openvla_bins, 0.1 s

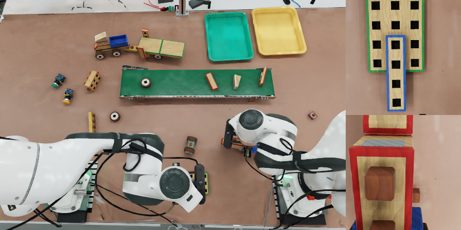R 343 139 935, 29 36 89, 21 -93 31, 53. L 15 267 804, 4 32 95, 0 95 -32, 53. Camera 1024, -4 -31 -95

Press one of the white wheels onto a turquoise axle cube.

127 127 128 129 127 128 35 128 128 128 128 128 128 153
